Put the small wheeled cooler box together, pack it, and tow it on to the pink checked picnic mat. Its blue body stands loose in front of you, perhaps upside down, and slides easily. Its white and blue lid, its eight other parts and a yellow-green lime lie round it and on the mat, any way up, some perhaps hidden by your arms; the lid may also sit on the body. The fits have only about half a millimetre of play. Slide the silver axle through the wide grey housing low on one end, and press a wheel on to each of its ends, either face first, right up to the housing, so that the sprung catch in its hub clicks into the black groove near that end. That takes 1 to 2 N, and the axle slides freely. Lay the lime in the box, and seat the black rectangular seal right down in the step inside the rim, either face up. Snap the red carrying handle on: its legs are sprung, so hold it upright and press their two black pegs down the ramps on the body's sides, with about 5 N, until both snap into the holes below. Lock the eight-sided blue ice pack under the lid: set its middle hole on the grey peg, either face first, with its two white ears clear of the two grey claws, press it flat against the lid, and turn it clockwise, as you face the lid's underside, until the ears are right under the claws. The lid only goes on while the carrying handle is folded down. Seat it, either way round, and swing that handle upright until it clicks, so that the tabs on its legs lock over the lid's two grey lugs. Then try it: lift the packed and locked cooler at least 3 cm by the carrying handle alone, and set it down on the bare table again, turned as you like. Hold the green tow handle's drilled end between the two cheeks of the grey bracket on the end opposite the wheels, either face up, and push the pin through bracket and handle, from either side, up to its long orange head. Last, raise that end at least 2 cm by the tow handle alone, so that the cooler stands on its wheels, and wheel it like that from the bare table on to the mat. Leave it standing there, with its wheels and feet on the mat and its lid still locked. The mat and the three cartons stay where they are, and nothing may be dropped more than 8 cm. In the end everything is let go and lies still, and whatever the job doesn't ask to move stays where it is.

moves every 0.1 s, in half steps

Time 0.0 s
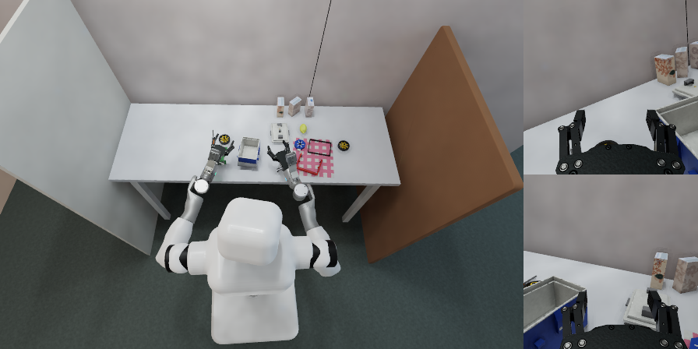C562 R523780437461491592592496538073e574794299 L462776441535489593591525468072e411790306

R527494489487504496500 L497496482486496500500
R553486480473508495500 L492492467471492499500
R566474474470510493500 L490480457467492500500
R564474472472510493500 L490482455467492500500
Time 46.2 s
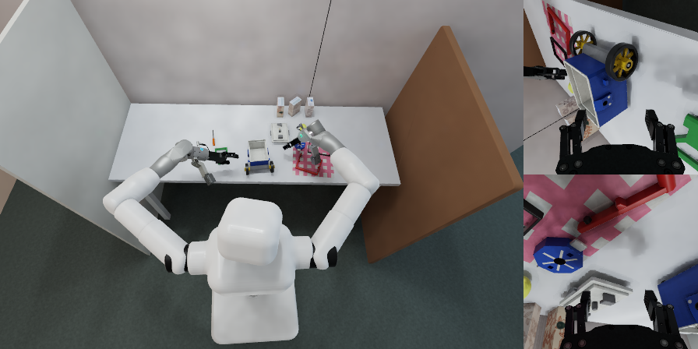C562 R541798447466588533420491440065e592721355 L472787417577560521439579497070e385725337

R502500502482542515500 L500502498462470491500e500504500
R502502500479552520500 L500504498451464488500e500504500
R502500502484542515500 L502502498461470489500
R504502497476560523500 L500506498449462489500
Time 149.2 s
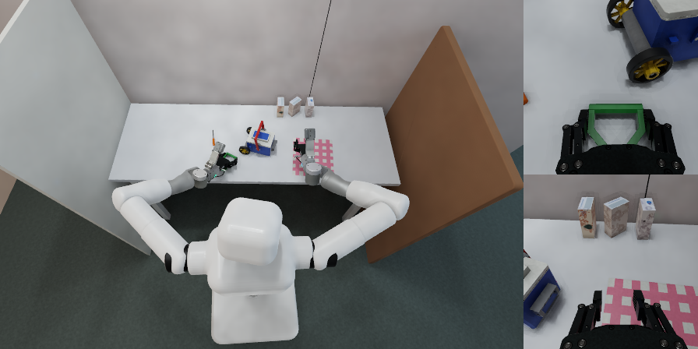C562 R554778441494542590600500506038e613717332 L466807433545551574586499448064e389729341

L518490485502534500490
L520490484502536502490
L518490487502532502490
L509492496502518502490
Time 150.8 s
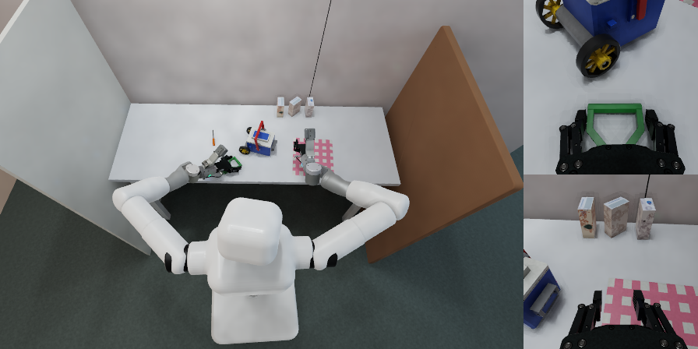C562 R554778441494542590600500506038e613717332 L473810427569550553561499421071e389730341

hold
hold
hold
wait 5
R475500494493488495485 L485474495500498500500
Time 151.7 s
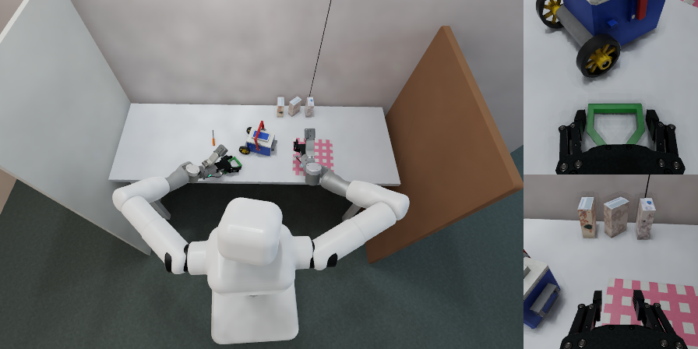C562 R553779440493543590600499508036e613717332 L472809426568551553561499421071e389729341

R449500489488476492485 L469450487500494500500
R454492492491480494490 L470448491504494499500
R450494491491476494500 L473470509504482499500
R434498485488468492500 L472488523502470500500
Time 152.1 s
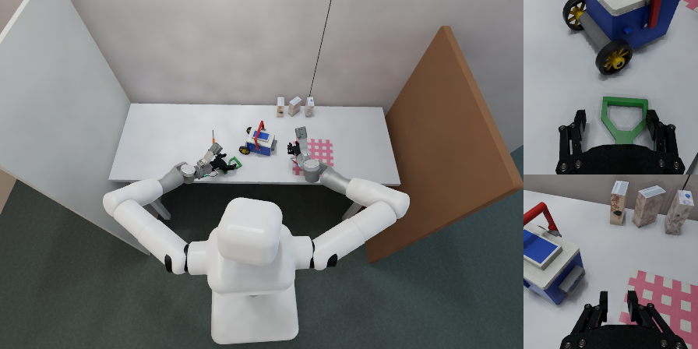C562 R542780437480552583596496526024e612715333 L466803427561551560570501429071e384726336

R430502486490466490500 L472490527500466498460
R431504488490466490500e487498519 L474492527500466498460
R460500495495480495500e494504511 L488496514500482500469
R461502497495480497500 L488496514500482500488
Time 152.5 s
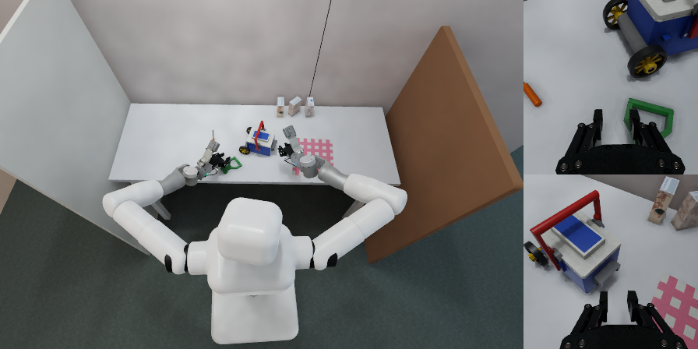C562 R530781434466558574589493546024e610714336 L460802432547551572583501444031e384727335

R443512488491470494500 L478494526502470498500e502518502
R462506493495480495500 L491494516502482498500e500516500
R463504496497480496500 L492498512500482498500
R445512489493470495500 L478496524500470498500
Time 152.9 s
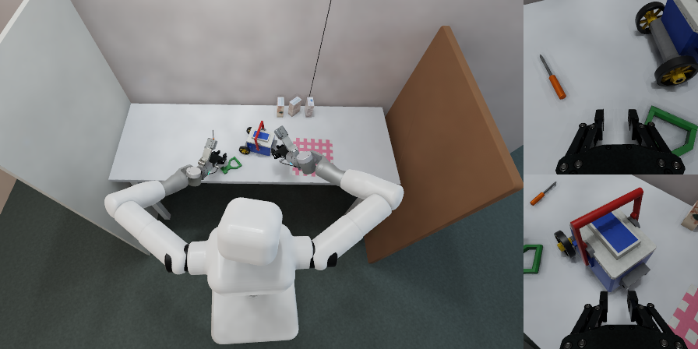C562 R520783431455563563578494562024e607712340 L455801436533551579592501461029e384729336

R460508495495480495500 L493494516502482498500
R463510496497480496500 L493496516502482500500
R445514489495470497500e477508529 L478496524500470500500
R462512493495480497500e483510521 L491494518502482498500
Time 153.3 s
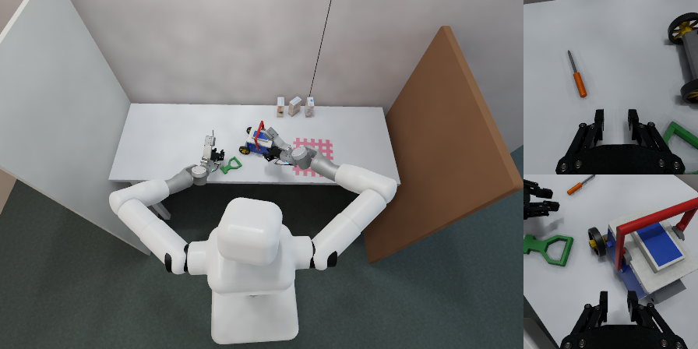C562 R510786429446566552566494575024e602712345 L451801440519551584597501478029e387730339

R460512495496480499500 L491494518502482498500
R443518488496468499500 L476496525500470500500
R458512493498478498500 L491494520502480498500
R463514496498480500500 L491494520502482498500
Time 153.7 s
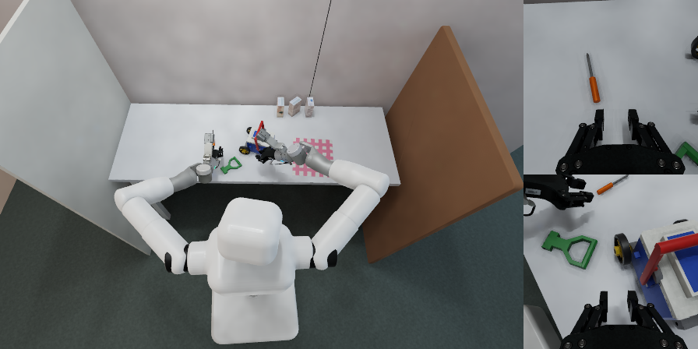C562 R501788426438567540551496586024e597713350 L447800444505551586600501494029e390732342

R445520489498470500500 L476498525502472500500
R460518493498478500500 L489494520502480500500e517518513
R460518495498480500500 L494510521500484498500e521524515
R448524491498472502500 L484522533502480498500
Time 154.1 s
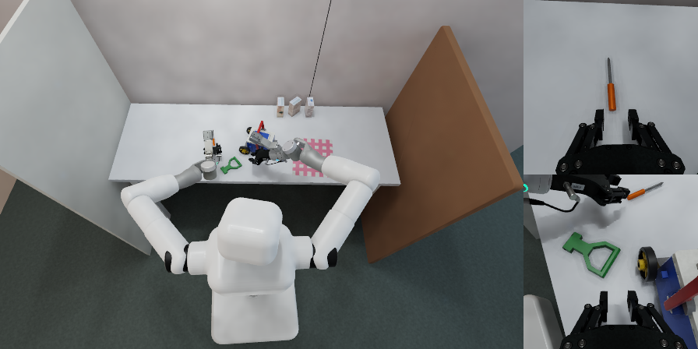C562 R491792424431567526534498594024e591714355 L442801449491550586600501510029e393735345

R456518492498478500500e468522524 L492518524502486498500
R465520496498480502500 L502506510
R454518494499476504500
R454522492498478502500
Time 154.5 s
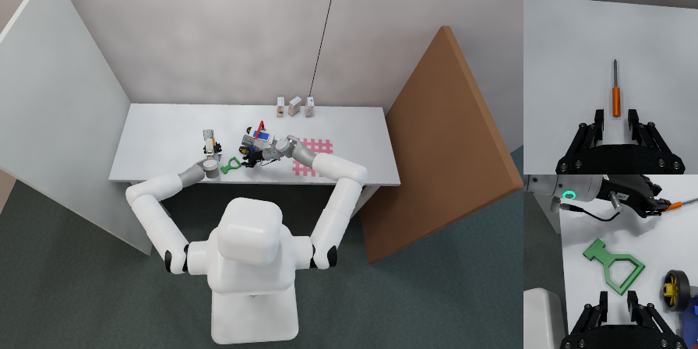C562 R482797421426566513517500599024e583719360 L442803451488550586599501514029e396736347

R467520498500486502500 L504498501
R476520500500492502500
R482518499500494502500
R484514501500494502500
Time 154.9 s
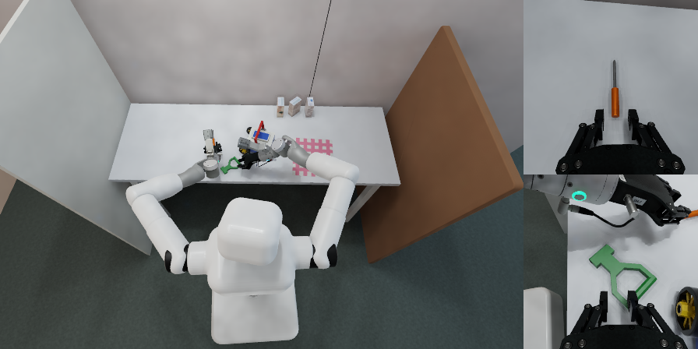C562 R477800420425565508510500599024e578722363 L442803451488550586599500514029e396736347

R486512502
R488510502500496500500
R488508500
R488508502500496502500
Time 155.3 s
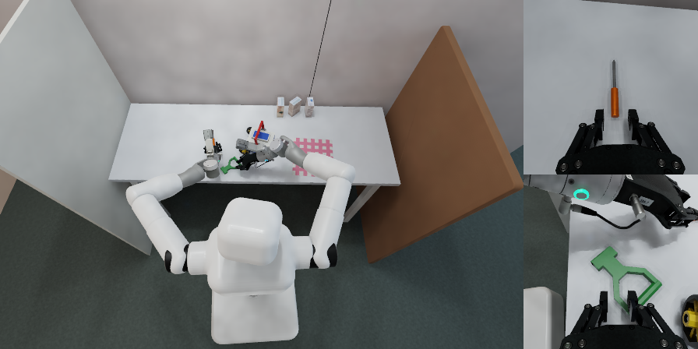C562 R475803420424565505507500600024e575724364 L442803451488550586599500514029e396736347

R488508502
R494504503
hold
R498498502
R498498502
R498498502
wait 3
R492514501500498500500 L499514508
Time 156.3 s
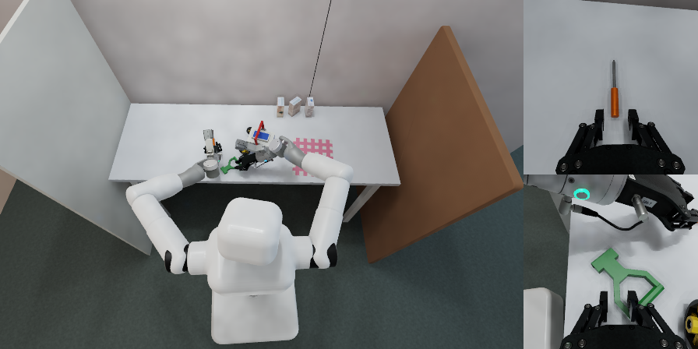C562 R474804420424564505506500600024e573725364 L442803451488550586599500514029e397737347

R484528503 L499526516
R482536499500498500494 L498534521498500502491
R482536499500498500494 L496534521498500502491
R490526500 L496524513500500500494
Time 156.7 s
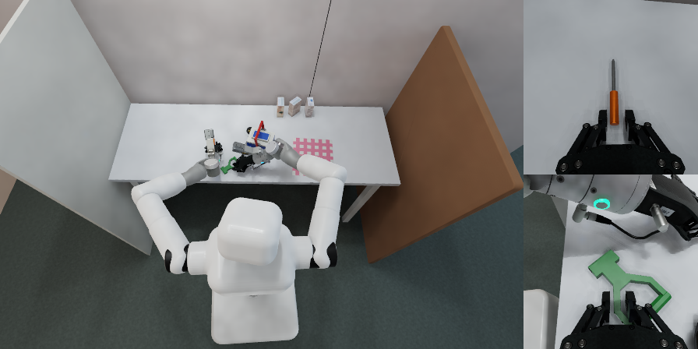C562 R470810420423564504505500600019e569729365 L442809455488550586599500514021e400739349

R496516501 L497516505
R500508502 L498508500
R500504498
R502504498500500498482 L500502500498502502480
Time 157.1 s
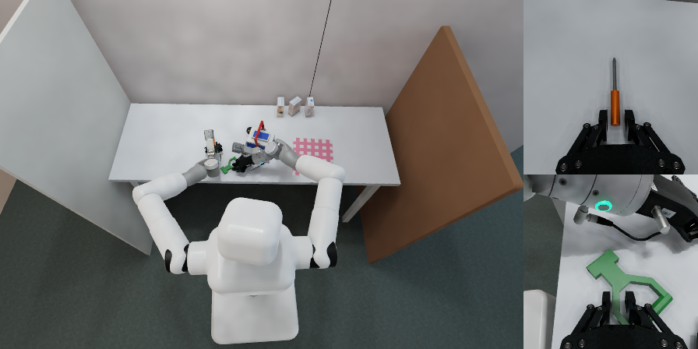C562 R469811421423564504505500600014e568730366 L442810456488550586599499514016e400740349

R502504498500500498482 L500502500498502502480
R502504498500500498492 L498500498500500502490
R501504496500500498493 L498502498500500502491
R502504498500500498493 L500500500500500500491
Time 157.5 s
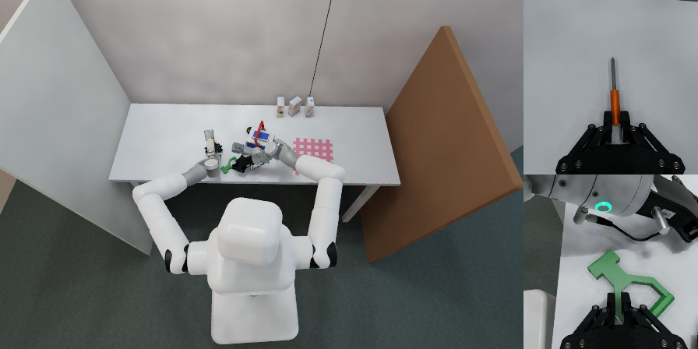C562 R469811420423564504505499600008e568730366 L442810456488550586599500514010e400740349

R502504498498500498493 L500500500
R502504500
R502502500
R509474492500502500493
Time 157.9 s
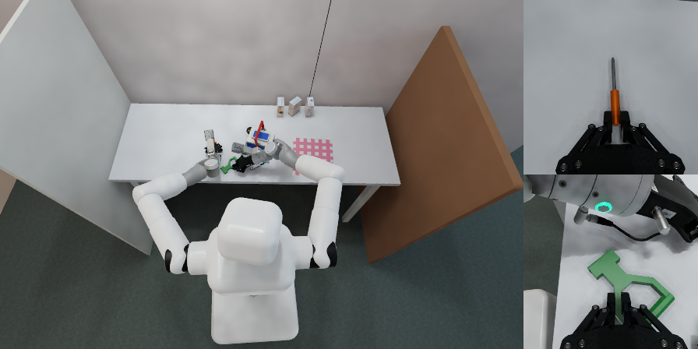C562 R470810420424565504505500600008e569729365 L442810456488550586599500514010e400740349

R514446485
R512422486501504504493
R503442493e533478490
R508446490503506504493e540482485 L512486478502504500491
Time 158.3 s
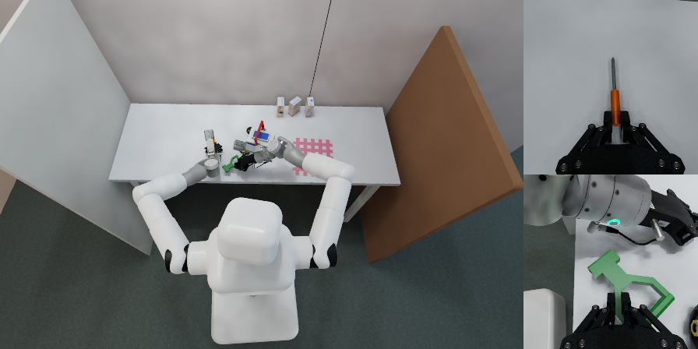C562 R473801417424565506508501600008e576723363 L442810455489550586599500513010e400740349

R515436483501508504493 L525470457506510497491
R521420482501510506493 L528458450509512496491
R510444490503506506493 L513472469506506497491
R514448489501506506493 L522482466506508497491
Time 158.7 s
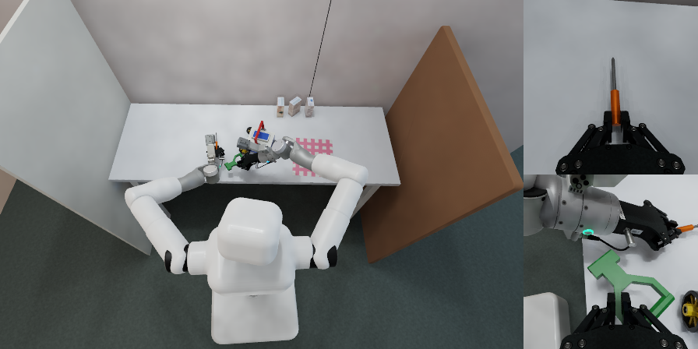C562 R477791414424564510514501599008e586718359 L447805447496547588600497506010e394738345

R524440488501510504493 L535482455511512496491
R533428490503514506493 L543484444511516494491e472514470
R519446491503508506493e540494473 L525494459506512497491e480514477
R525452493501510506493e541498470 L528496461507510495491
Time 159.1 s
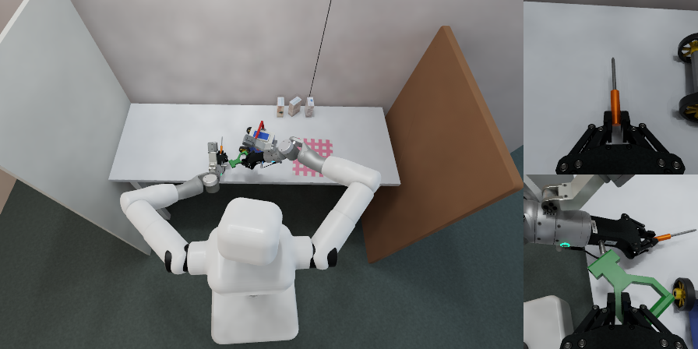C562 R483781411424563516521501598008e594715352 L454802438506541591600494497010e390739341

R535446494499516506493 L543488456511514494491
R546438494501518506493 L551492444509518494491
R526452495503512506493 L532494464506512497491
R533460500501514506493 L534496465506510499491
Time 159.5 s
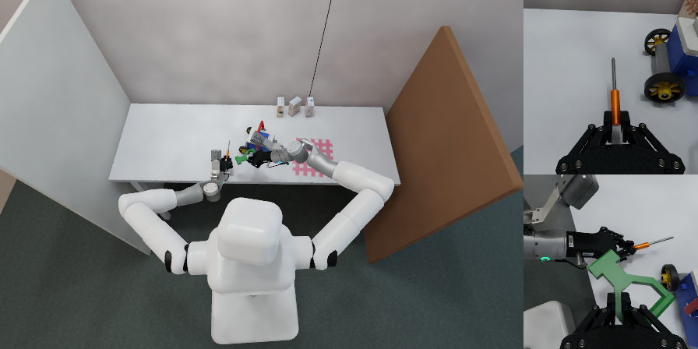C562 R490774410424561523531502595008e602714346 L462800430515536592599491487010e388740339

R547460502501518506493 L548490459510514498491
R558454506503522508493 L558494449508516497491
R535466502501514506493 L539496467506510497491
R536478508501516506493 L543496470504510499491e506516501
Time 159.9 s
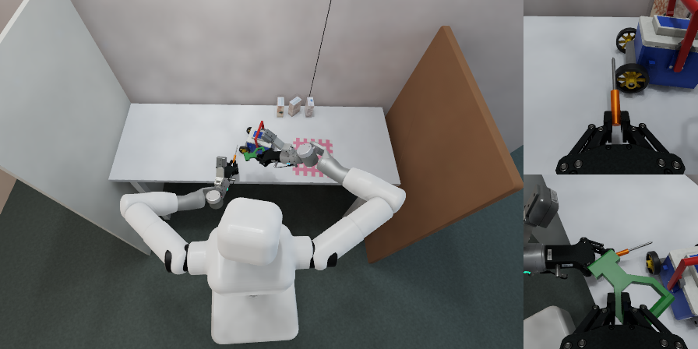C562 R501769411426559533544504590008e610715336 L471798422524530592597491477010e389742339

R549482514501520506493e531522458 L555494464502510500491
R562484515501524508493e534524451 L568492457502512500491
R539488511501516506493 L546492472504508499491
R535502516501516506493 L546498475500506502491
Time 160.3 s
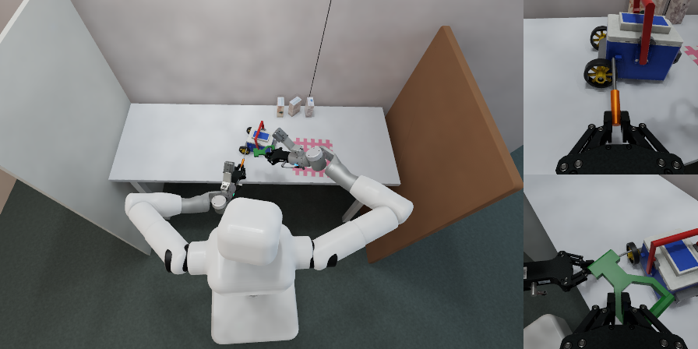C562 R511767413430556543555506583008e615718328 L481798415529529591596492472010e392744341

R547512524501520506493 L558500473497504505491
R559520526499524506493 L575494466495508505491
R540510517499516506493 L553492478496506503491
R534518520501514504493 L553494489494502503491e534518520
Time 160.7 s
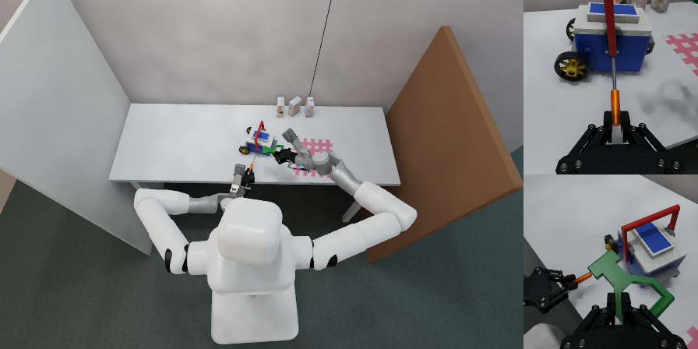C562 R520771417434555551565508576008e617720324 L492798410532534589595494468010e397745345

R540528529501516506493 L564498493489498508491e552522529
R551540534499520506493 L579498488485500509491
R537526524501514504493 L555496492493500505491
R529530525500512502493 L548498518494498503491
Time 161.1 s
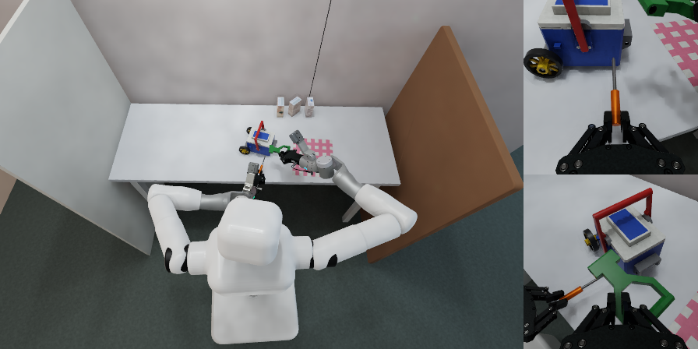C562 R528778422438553558573510568008e618722323 L504799409528544585595498470010e409748352

R533540535501514504493 L549506538489496506491
R539552538499516504493 L559502546489496508491
R527532524498510502493 L540496529495498505491
R521534525500508502493e495520509 L517492513
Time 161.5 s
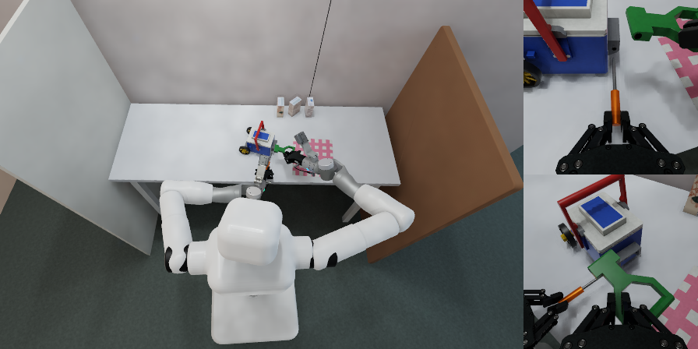C562 R534787428442553562578511562008e617724325 L512801415524551583596500472010e419749356

R522544535503510504493e491526518 L501496504
R525554536501512504493 L501496504
R517534525500508502493 L500496502
R508528521 L500496502
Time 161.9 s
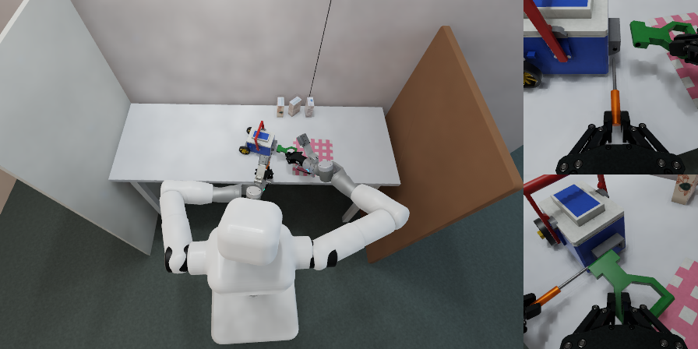C562 R537795432445552565581512558008e616727328 L512801415524551583596501472010e419749356

R504526524500504502493 L502496502
R504526522500506502493 L502496502
R503518518
R503514516
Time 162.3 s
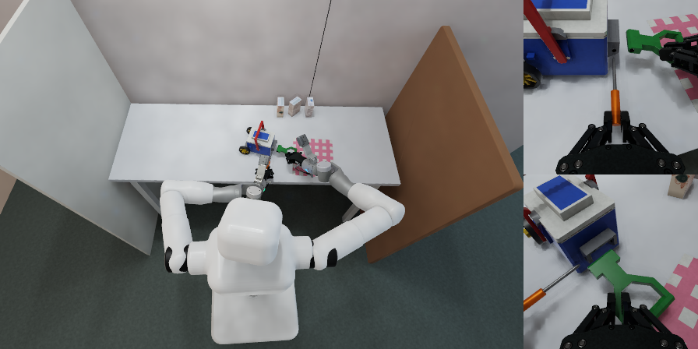C562 R538801436447552567582513556008e613729332 L512800415524551583596500472010e419748356

R502510514
R500508514500502502493
R500508512
R500506512502504502493
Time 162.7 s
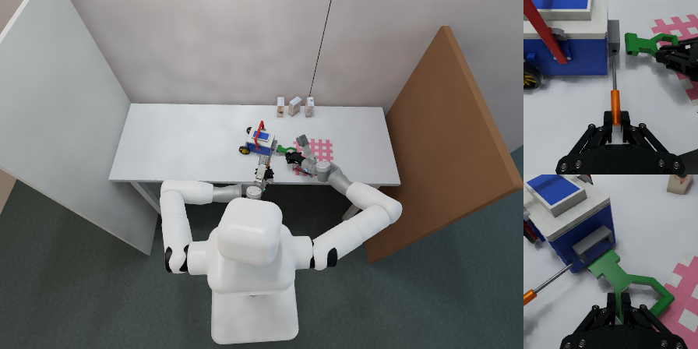C562 R538804437447552567582513555008e612730334 L512800415524550583596500472010e419748356

R502506512
R502502510
R501498508 Le501490504
R501494506 Le501490504
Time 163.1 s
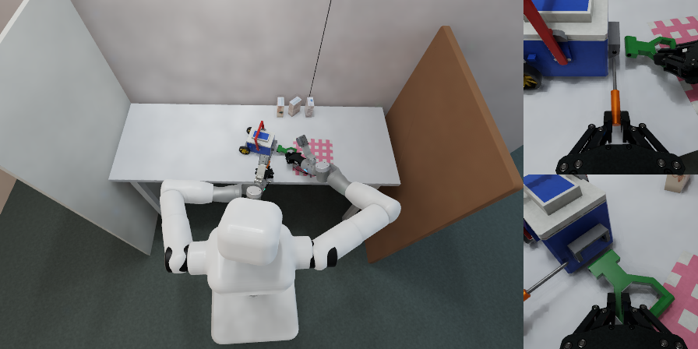C562 R538805438448552567583513554008e611731335 L512800416524550583596500472010e419748356

R501494504
R501494504
R501494506
R501494504
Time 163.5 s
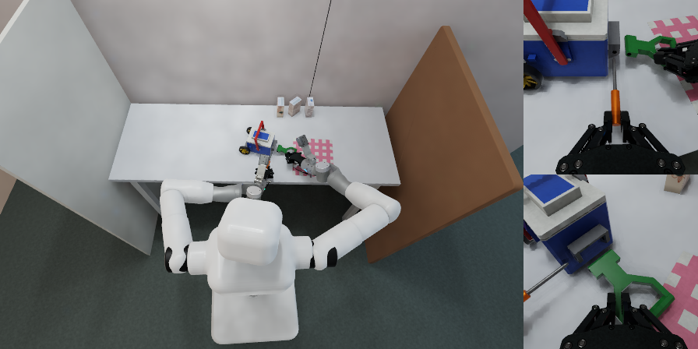C562 R538805438448552568583513554008e611731335 L512800416524550583596501472010e419747357

R501496504
R498496502
hold
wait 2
R499498504502488502493
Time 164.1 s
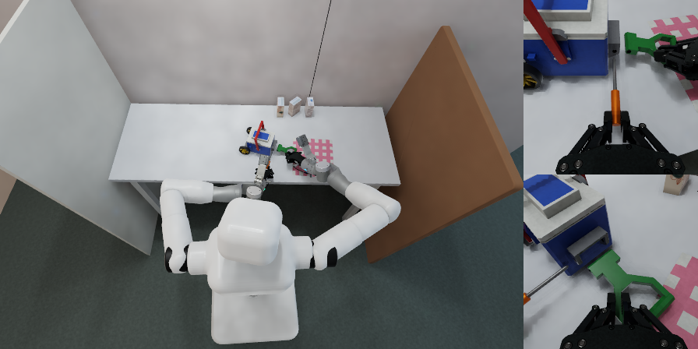C562 R537804439446551567582513556008e611731335 L512800416524550583596500472010e419747357

R496496511506476501493
R503500516508478501493
R500502510504490499493
R497504505
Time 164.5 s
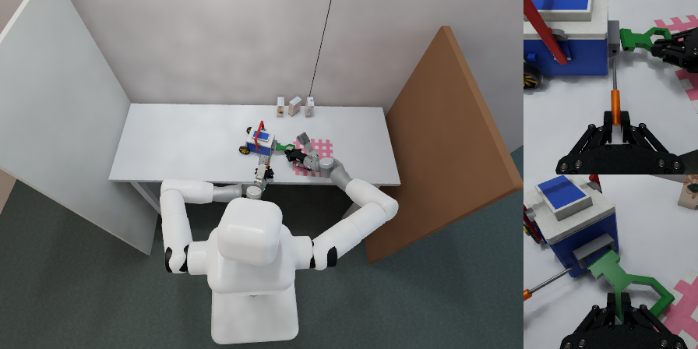C562 R537803441438548562575512565008e610732337 L512800416524550583596500472010e419747357

R494502503498502498493
R497500505
R494498501498504500493
R494498499498508500493
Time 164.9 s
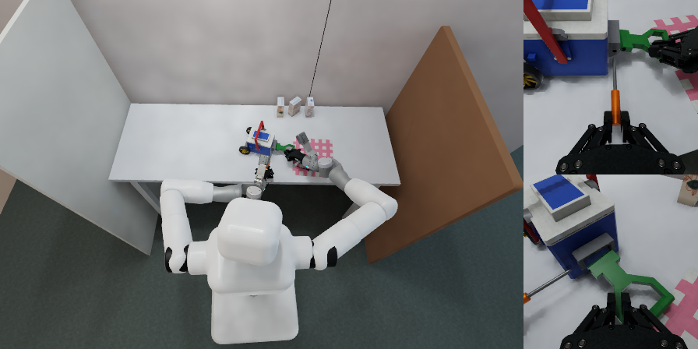C562 R536804441440549563577512563008e609732338 L512800416524550583596500472010e419747357

R493496497500508500493
R493496497500506500493
R493496497498506500493
R493498497498506500493
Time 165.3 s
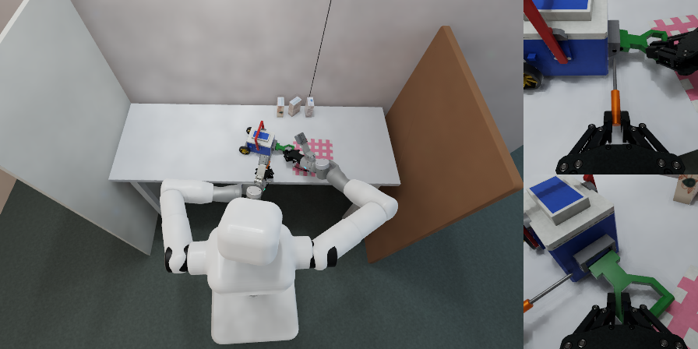C562 R535804441444550566580513559008e610732337 L512800416524550583596500472010e419747357

R493496497500506500493
R493498497500506500493
R492498499
R492498499
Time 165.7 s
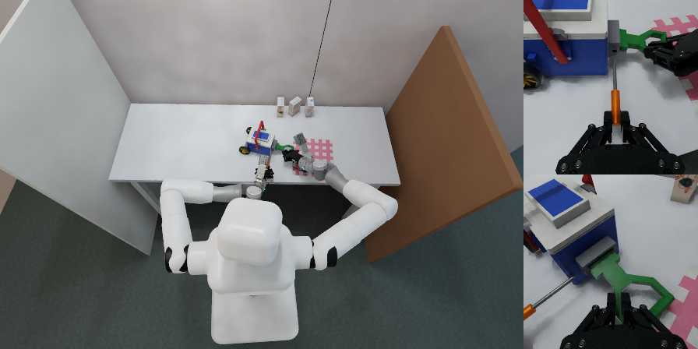C562 R534803441446550568582513556008e610732337 L512800416524550583596500472010e419747357

R490498500
R490498500
R492498499
R496500499
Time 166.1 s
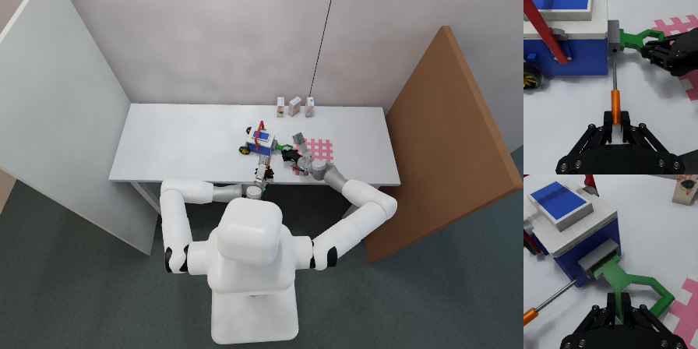C562 R533803441446550568582513556008e609732338 L512800416524550583596500472010e420747357

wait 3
R496500501498498500493 L501498506
R496500501 L504498511502500500491
R498498502498498502493 L504496513
L504496509
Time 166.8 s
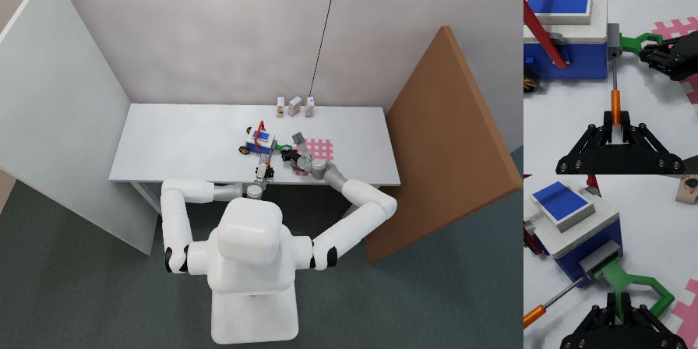C562 R532803441445550567581514557008e609732338 L513800417524550583596501472010e420747357

L503496508
L503498508
L502498510
L502498510
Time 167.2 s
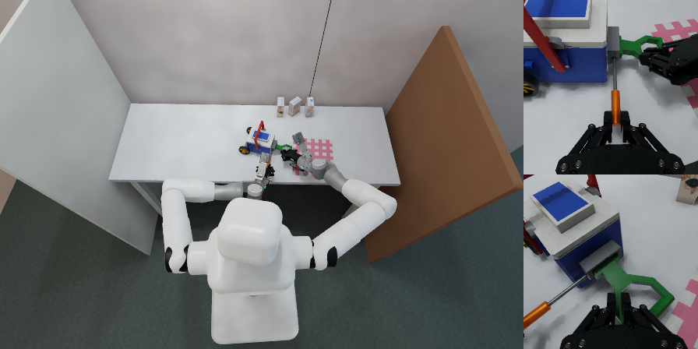C562 R532803441444550566581514557008e609732338 L513800419524550583596501472010e421747357

L501498508
L503498508
L503498508
L503500508
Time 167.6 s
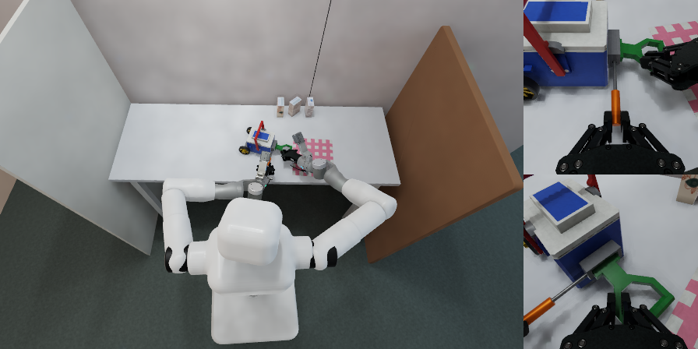C562 R532803441444550566581515557008e609732338 L514800420524550583596501472010e421747357

L503500508
L504500509
L504500509e505488505
L501498506e503488504
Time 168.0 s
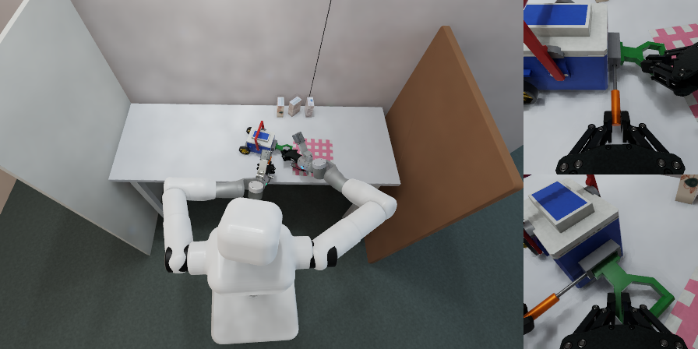C562 R532803441445550566581514557008e609732338 L514800422524550583596500472010e422746358

hold
hold
hold
L501500506
L504500511
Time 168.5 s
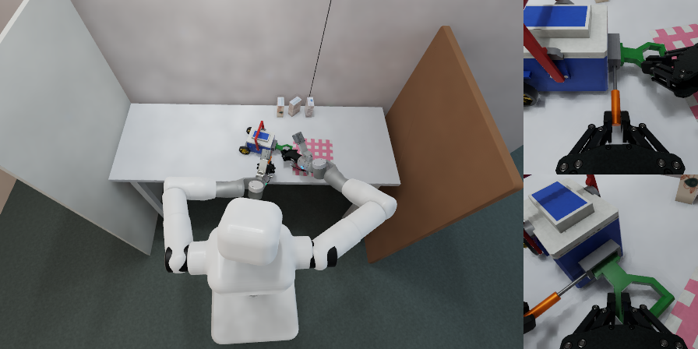C562 R532803441445550566581514557008e609732338 L514800423524550583596501472010e423745358

L504500513
L504498513502500498491
L504498513
L504500513
